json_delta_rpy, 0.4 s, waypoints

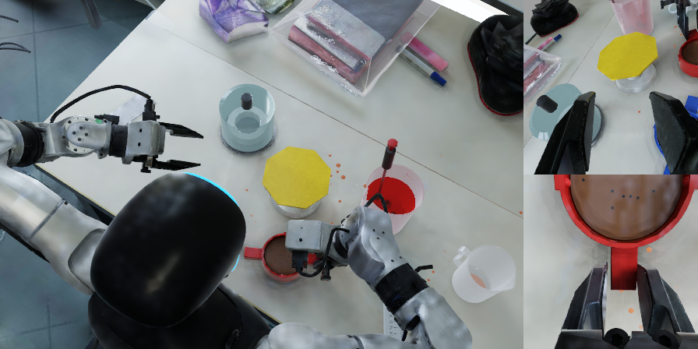R 218 -92 32, -13 31 -94, 92 39 0, 18. L 235 152 177, 52 -77 -37, -84 -39 -39, 37. Camera -79 -151 927, 39 22 -89, 50 -87 0

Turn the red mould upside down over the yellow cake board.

{"right": {"position": {"x": 16.6, "y": -1.4, "z": 34.7}, "rotation": {"roll": 19.5, "pitch": -19.6, "yaw": -0.1}, "grip": 0.00}, "left": {"position": {"x": 0.0, "y": -0.4, "z": 0.4}, "rotation": {"roll": 0.0, "pitch": 0.1, "yaw": 0.2}, "grip": 0.46}}
